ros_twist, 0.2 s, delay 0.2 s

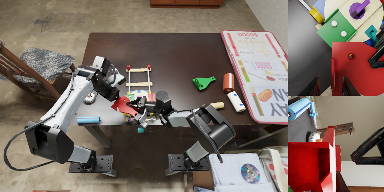R 258 57 156, 19 97 -14, 10 12 99, 8. L 290 125 193, 18 -30 -94, -65 -75 11, 27. Camera -98 -2 843, 51 -2 -86, -2 -100 2

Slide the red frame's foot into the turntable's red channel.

right_twist: {linear: {x: 0.045, y: -0.003, z: 0.058}, angular: {x: 0.04, y: 0.98, z: -0.53}}
right_gripper: {position: 0.000}
left_twist: {linear: {x: 0.090, y: -0.047, z: 0.053}, angular: {x: -0.28, y: 0.23, z: 0.96}}
left_gripper: {position: 0.027}
